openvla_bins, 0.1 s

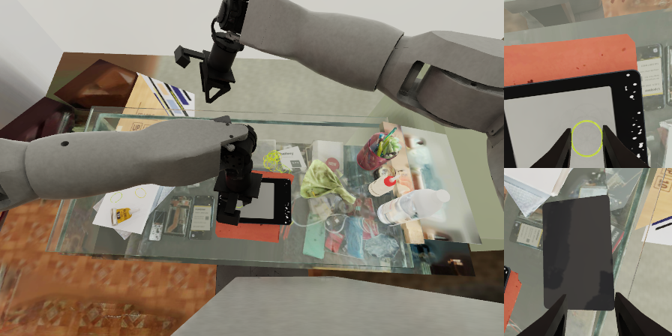R -118 -200 671, -42 57 70, -25 -82 52, 39. L -34 87 645, -3 62 79, -98 -16 8, 25. Base. Head 0 69. Camera 702, 0 -36 -93

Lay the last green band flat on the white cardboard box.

128 128 128 128 128 128 114 113 125 130 129 122 122 64 128 128 128 128 128
